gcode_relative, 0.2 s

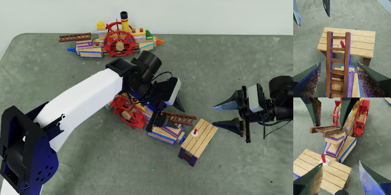R 348 -210 145, 16 86 -48, 98 -19 -1, 49. L 343 -99 138, -17 -70 -69, -90 39 -18, 51. Camera 5 -8 708, 58 0 -81, 1 -100 0

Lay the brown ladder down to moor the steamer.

T1 G91 G1 X0.0 Y0.0 Z0.0 A0.0 B0.0 C0.0 S50.4
T2 G91 G1 X0.0 Y0.0 Z0.0 A0.1 B-0.3 C-0.2 S9.3
